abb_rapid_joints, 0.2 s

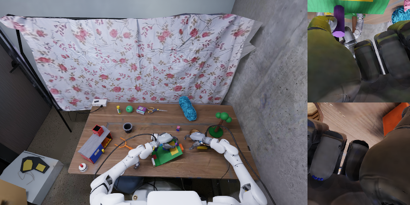R joints -45 -56 -19 -88 -24 33 28, 517 -227 73, -6 25 -97, -96 -27 -1, 77, tips -68 -125 231, -66 -215 231, -26 -142 131, -7 -150 124, 12 -154 121. L joints 30 36 55 -92 31 -18 7, 489 -117 128, 2 -66 -75, 86 -37 35, 14, tips -50 153 224, -51 176 225, -20 146 129, -1 149 124, 18 153 119. Camera -65 66 1251, 66 -1 -75, 0 -100 0
T_ROB_R: MoveAbsJ [-45.5,-55.8,-18.5,-88.2,-23.6,33.2,28.3], vmax, fine, tool0;
T_ROB_R: g_MoveTo 77.2;
T_ROB_R: Set_thumb [-67.8,-124.8,231.3];
T_ROB_R: Set_index [-66.4,-215.4,230.9];
T_ROB_R: Set_middle [-25.6,-142.5,130.9];
T_ROB_R: Set_ring [-6.9,-150.3,123.7];
T_ROB_R: Set_little [12.2,-154.4,120.7];
T_ROB_L: MoveAbsJ [30.0,36.3,55.2,-91.8,30.6,-17.8,7.4], vmax, fine, tool0;
T_ROB_L: g_MoveTo 13.8;
T_ROB_L: Set_thumb [-49.9,153.1,223.9];
T_ROB_L: Set_index [-50.9,175.6,224.7];
T_ROB_L: Set_middle [-20.4,145.7,129.2];
T_ROB_L: Set_ring [-1.1,148.9,123.6];
T_ROB_L: Set_little [18.0,153.4,118.6];

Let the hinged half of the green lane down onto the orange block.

T_ROB_R: g_MoveTo 80.4;
T_ROB_R: Set_thumb [-67.8,-124.9,231.3];
T_ROB_R: Set_index [-66.3,-215.3,230.9];
T_ROB_L: MoveAbsJ [28.7,34.9,56.2,-93.4,31.3,-13.0,2.1], vmax, fine, tool0;
T_ROB_L: g_MoveTo 0.0;
T_ROB_L: Set_index [-50.8,175.3,224.6];
